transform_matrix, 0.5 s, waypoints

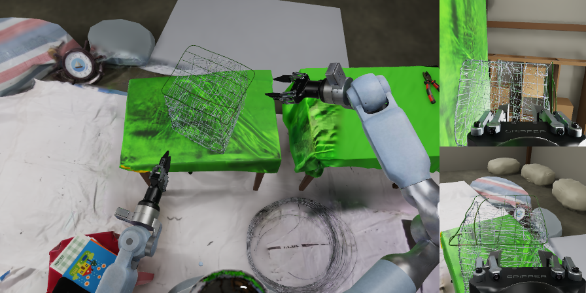R 678 -144 345, 42 74 -52, 89 -46 5, 59. L 506 188 196, 97 -24 -10, 12 4 99, 36. Camera 64 11 1231, 42 1 -91, 0 -100 0
right matrix: 0.203 0.886 0.417 0.678 0.484 -0.461 0.744 -0.144 0.851 0.051 -0.522 0.345; gripper: 0.059
left matrix: 0.232 0.118 0.965 0.506 0.970 0.044 -0.239 0.188 -0.070 0.992 -0.104 0.196; gripper: 0.036

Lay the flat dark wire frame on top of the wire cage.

done
